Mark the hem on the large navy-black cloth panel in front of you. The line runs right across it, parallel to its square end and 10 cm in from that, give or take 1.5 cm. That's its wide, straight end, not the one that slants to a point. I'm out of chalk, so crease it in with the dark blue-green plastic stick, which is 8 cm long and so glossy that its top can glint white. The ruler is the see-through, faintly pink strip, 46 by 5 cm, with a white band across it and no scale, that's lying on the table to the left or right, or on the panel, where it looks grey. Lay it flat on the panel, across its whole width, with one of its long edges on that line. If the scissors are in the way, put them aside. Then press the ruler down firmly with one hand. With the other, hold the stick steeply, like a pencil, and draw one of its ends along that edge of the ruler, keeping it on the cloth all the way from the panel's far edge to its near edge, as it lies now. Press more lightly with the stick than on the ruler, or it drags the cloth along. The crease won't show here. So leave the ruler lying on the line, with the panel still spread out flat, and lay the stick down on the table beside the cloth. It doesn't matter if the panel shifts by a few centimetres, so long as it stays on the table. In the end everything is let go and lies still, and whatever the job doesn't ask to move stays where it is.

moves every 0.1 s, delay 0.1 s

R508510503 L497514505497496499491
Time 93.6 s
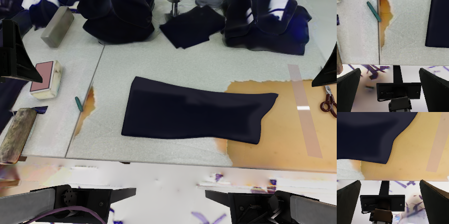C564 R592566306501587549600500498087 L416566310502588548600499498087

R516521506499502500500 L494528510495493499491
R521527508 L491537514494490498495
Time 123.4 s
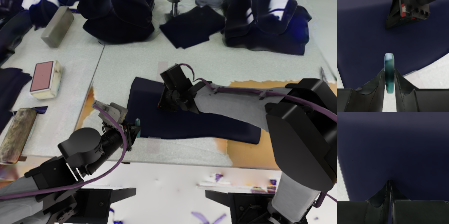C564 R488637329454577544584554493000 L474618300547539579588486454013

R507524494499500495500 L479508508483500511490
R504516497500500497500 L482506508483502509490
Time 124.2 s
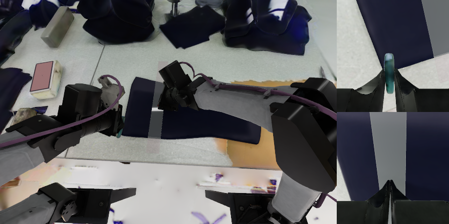C564 R489634328457581540586550491002 L456625304526583549593492464013

R497454509506501499506 L478513508481503511490
R502451507507500497500 L477513508481502512490
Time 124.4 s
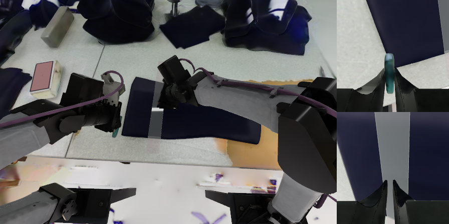C564 R490629327459582539587548490003 L452626305520590538593494465013

R512455502507500492519 L476516509480502512490
R519459498508500488516 L475518509481502512490
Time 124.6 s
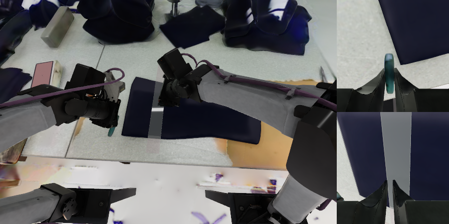C564 R492623326462584539589545490014 L448628306514595527594496465013

R513470502508500491509 L481515506487502509490
R515472501509500490517 L481520505491502508490
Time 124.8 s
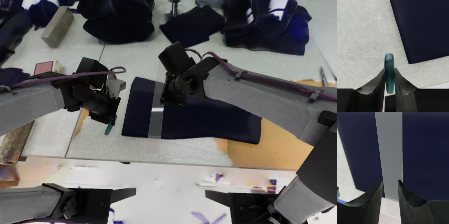C564 R497619324467586540591539490023 L445630308510598517594497465013

R520473497507499487516 L478526505491502507490
R515477498507499489509 L480524502492501506490
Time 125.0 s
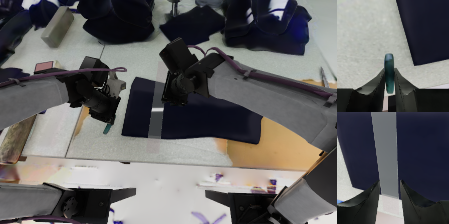C564 R501617321474589538594532490038 L443633309508599514594497465013

R515471501509499490516 L486525499495501505490
R520471497508499487516 L492524499498501504490
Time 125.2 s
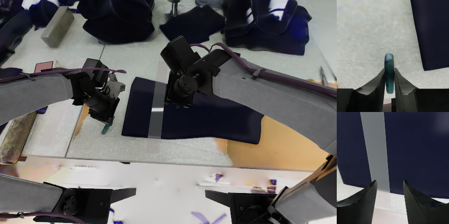C564 R504614320478589539596527491045 L441636310506599511593498465013

R515475499507499489509 L493522497497500503490
R515472501509499489517 L492519489495500504490
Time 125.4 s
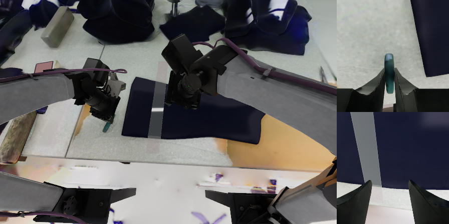C564 R509612317485591539598520491054 L441638312507599513593499464013

R521472497508500486517 L492515487495500503490
R517477499507500489509 L493513488495500503490
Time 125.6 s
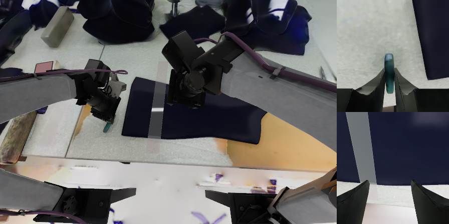C564 R513609315492592538599513492071 L441638312506599513593499464013

R517473501509499489516 L493513487495500503490
R523472498508499486516 L493513487495500503490
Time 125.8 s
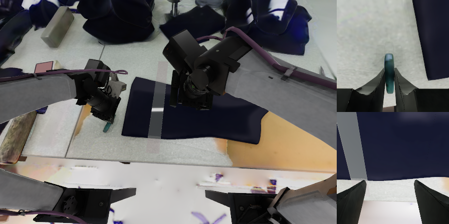C564 R516607314496592540599508492077 L441638312506599513593499464013

R517476499507499489510 L494511489496500502490
R505481507508499494500 L496507494498500502525
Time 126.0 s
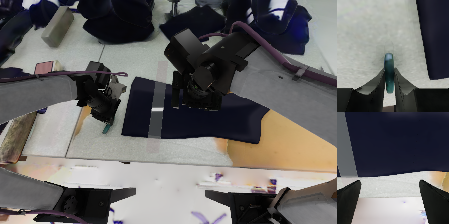C564 R521604311503592540600500492086 L440640309505599510593499464013

R499487510507499497500 L498503498499500501525
R497491508506499498500 L500501500500500500519
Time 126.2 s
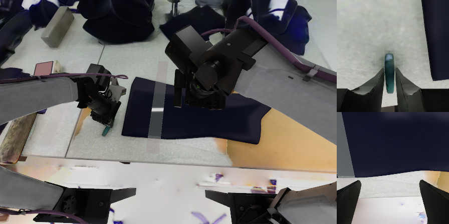C564 R521603312503591541600500492086 L439641309504599509593500464026

R496492507505499498500
R496492506505499499500
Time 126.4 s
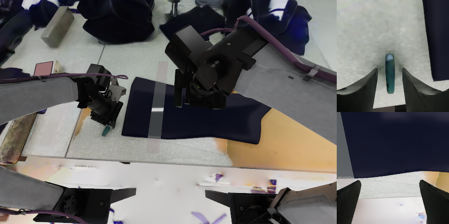C564 R521602312504590543600499493086 L439641309504600509593500464036

R496494506504500499500
R499497504
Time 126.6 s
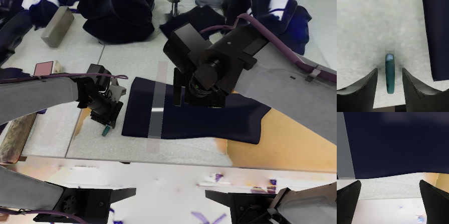C564 R521601313504589545600499493086 L439641309504600509593500464036

R499499503
R499502501
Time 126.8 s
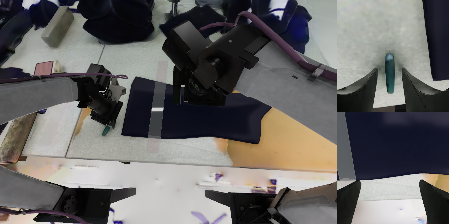C564 R521600313504589546600499493086 L439641309504600509593500464036

R499503500 L500486499
R499503500 L500471499
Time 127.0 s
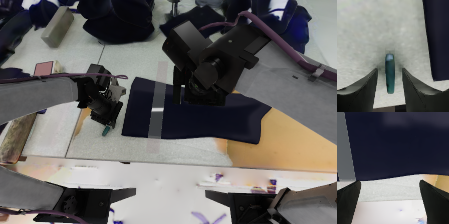C564 R521600313505588546600498493086 L439641309504600509593500464036

R499503500 L501464502
R499503500 L504452513512500497500
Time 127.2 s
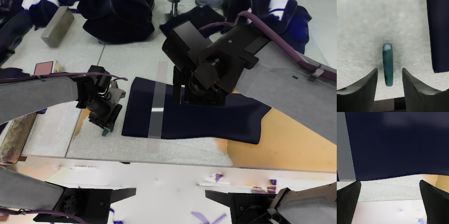C564 R521600313505588546600498493086 L438639305502600502593499464036

R499503500 L504447515517500496500
R499503500 L503448511517500496500
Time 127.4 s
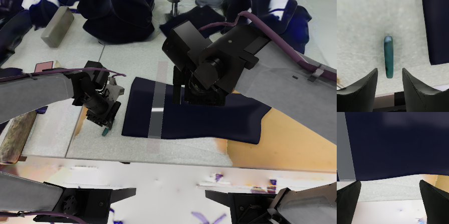C564 R521600313505588546600498493086 L439632306504600508593500464036

R499503500 L503462509512500497500
R499503500 L503468508511500498500
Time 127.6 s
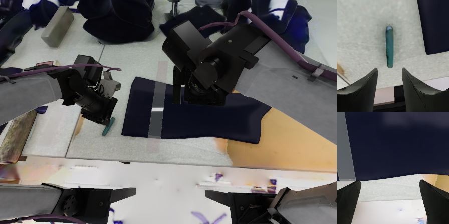C564 R521600313505589546600498493086 L439627306505599514593501464036

L502470506510500498500
L502468506511500498500
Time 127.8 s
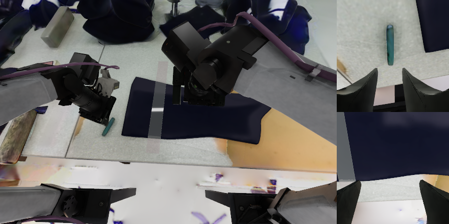C564 R521600313505589546600498493086 L438625307505599516593501464036

L502469505510500497500
L502473505509500498500
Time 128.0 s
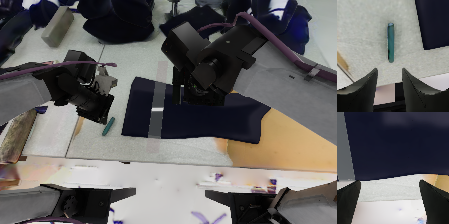C564 R521600313505589546600498493086 L438623307505598519593502464036

L503475505508500498500
L503475505508500498500
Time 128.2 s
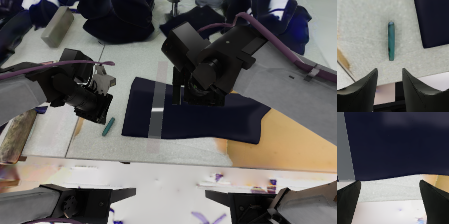C564 R521600313505589546600498493086 L438621306506598521593502464036

L503474505508500498500
L503474505509500498500
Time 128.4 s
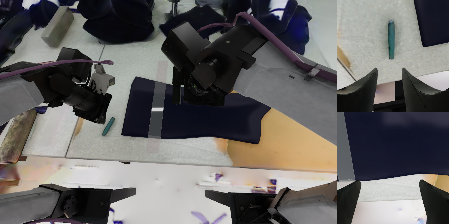C564 R521600313505589546600498493086 L438620306506597522593502464036

L503476506508500498500
L503479506507500498500
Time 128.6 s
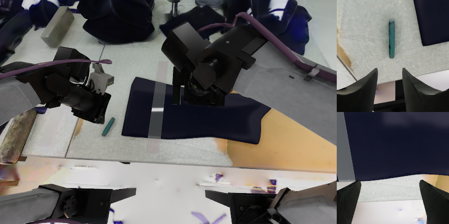C564 R521600313505589546600498493086 L438618306506597524593503464036

L503482506506500498500
L503483506506500498500
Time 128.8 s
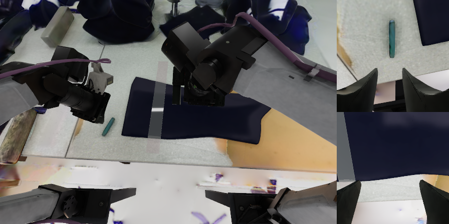C564 R521601313505589546600498493086 L438618306506597524593503464036

L503483506506500498500
L503483506506500498500
L503485505505500498500
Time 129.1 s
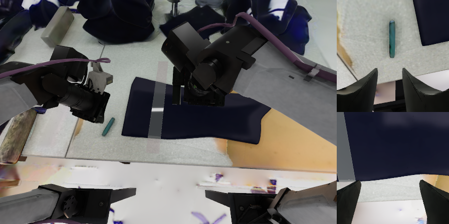C564 R521601313505589546600498493086 L438616307507596527593503464036

L503491503
L502497501
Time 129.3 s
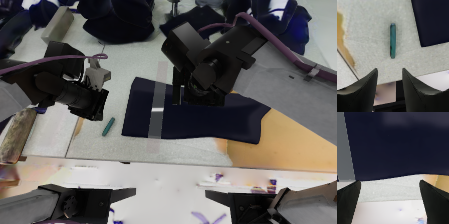C564 R521601313505589546600498493086 L439614308507595530593504464036

hold
hold
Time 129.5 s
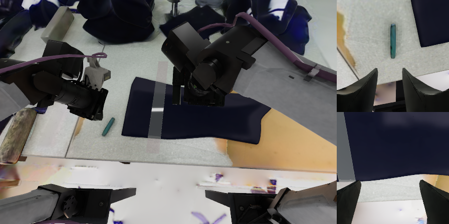C564 R521601313505589546600498493086 L439614308507595530593504464036

hold
hold
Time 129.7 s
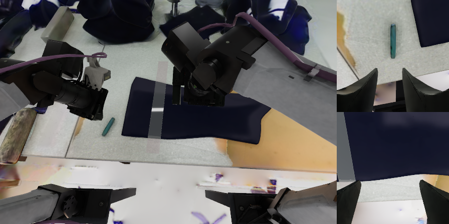C564 R521601313505589546600498493086 L439614308507595530593504464036

hold
hold
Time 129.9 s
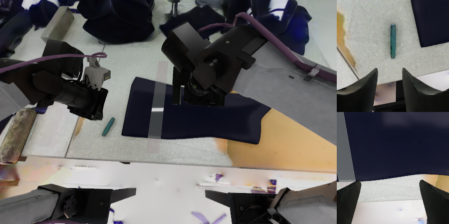C564 R521601313505589546600498493086 L439613308507595530593504464036

hold
hold
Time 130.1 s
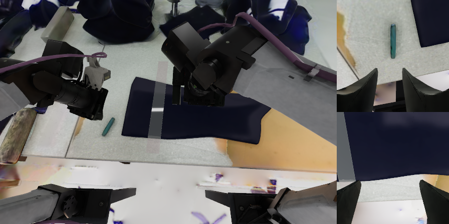C564 R521601313505589546600498493086 L439613308507595530593504464036

hold
hold
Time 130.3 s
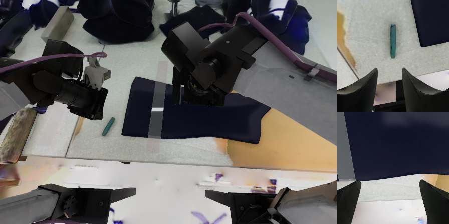C564 R521601313505589546600498493086 L439613308507595530593504464036

hold
hold
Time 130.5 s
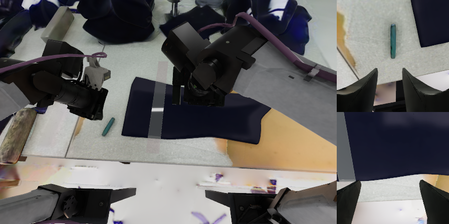C564 R521601313505589546600498493086 L439613308507595530593504464036

done
